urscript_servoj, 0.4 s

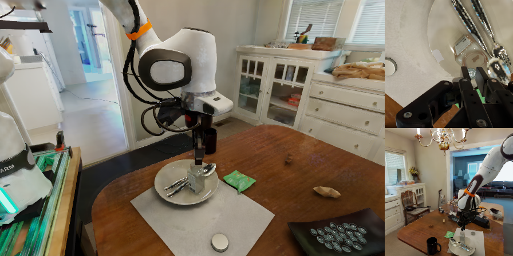R joints -13 12 1 -140 -1 153 8, 476 -107 142, -1 0 -100, 36 93 -1, 16. Camera 285 -527 485, 34 82 -46, 92 -39 -2
servoj([-0.2318, 0.2087, 0.0105, -2.4411, -0.0179, 2.6767, 0.1455])
rq_move(209)

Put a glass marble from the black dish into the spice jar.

servoj([-0.2188, 0.2024, 0.0205, -2.4695, -0.0120, 2.7057, 0.1517])
rq_move(254)
